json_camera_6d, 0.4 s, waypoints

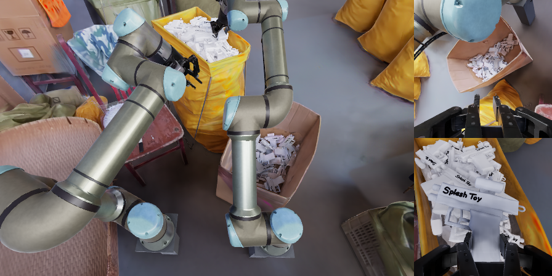R 70 -530 1095, -14 15 98, 94 -29 18, 47. L -43 -204 797, 53 30 79, -72 65 24, 24. Camera 1419, -2 -57 -82
{"right": {"position": [0.070, -0.530, 1.095], "rotation": [-0.310, -0.945, 0.102, 0.940, -0.289, 0.183], "gripper": 0.047}, "left": {"position": [-0.043, -0.204, 0.797], "rotation": [0.446, 0.697, -0.561, -0.718, 0.653, 0.241], "gripper": 0.024}}

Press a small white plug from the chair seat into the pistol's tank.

{"right": {"position": [0.071, -0.526, 1.101], "rotation": [-0.313, -0.942, 0.121, 0.940, -0.288, 0.185], "gripper": 0.007}, "left": {"position": [-0.043, -0.204, 0.796], "rotation": [0.446, 0.697, -0.561, -0.718, 0.653, 0.241], "gripper": 0.024}}
